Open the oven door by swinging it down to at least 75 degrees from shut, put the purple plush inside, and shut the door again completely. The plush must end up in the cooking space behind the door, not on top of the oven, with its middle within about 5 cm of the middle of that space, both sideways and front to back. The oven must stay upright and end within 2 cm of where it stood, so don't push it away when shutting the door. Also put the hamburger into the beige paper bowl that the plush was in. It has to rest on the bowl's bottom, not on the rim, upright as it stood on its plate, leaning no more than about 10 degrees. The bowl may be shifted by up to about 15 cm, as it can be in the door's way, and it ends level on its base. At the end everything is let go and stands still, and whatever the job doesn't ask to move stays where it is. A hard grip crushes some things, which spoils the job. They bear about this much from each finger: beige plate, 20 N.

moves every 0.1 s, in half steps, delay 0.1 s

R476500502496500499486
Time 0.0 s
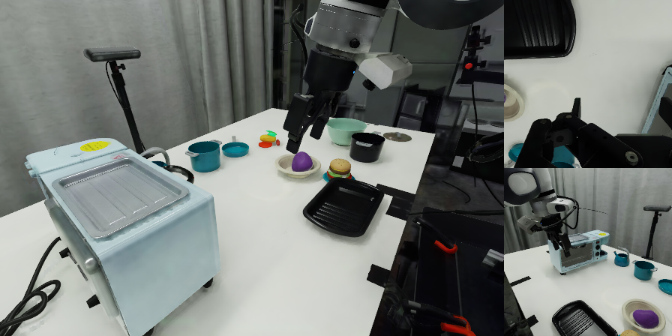C527 R523546361479597512438497422088e637439310

R450500503493502497486
R421500505487502495467
R401502503483504494476
R397504502481504493477
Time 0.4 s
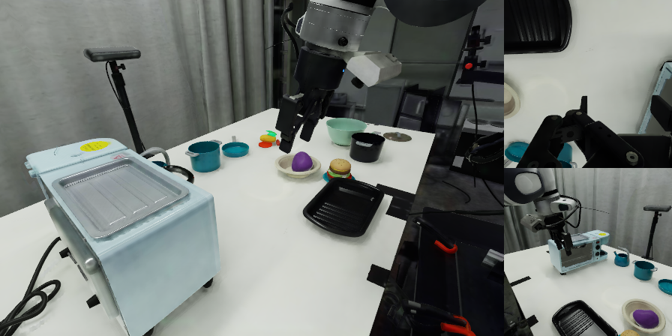C527 R516545362479597510438495422065e631439313

R393508501479504492463
R391508500478504492472
R396508498480506490481
R394508499480504490486
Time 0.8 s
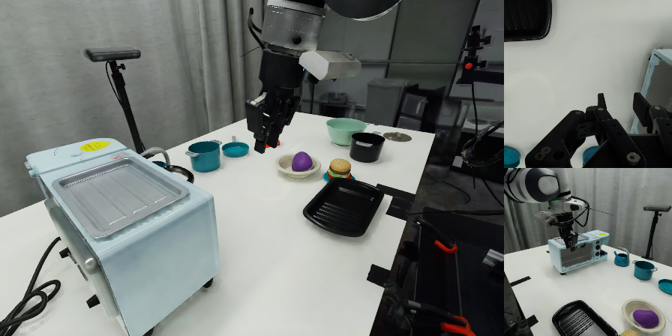C527 R502546363482598503437490423029e618439321

R392510498482506491495
R396512498483506494500
R394514497483506494500
R396516498484504492500
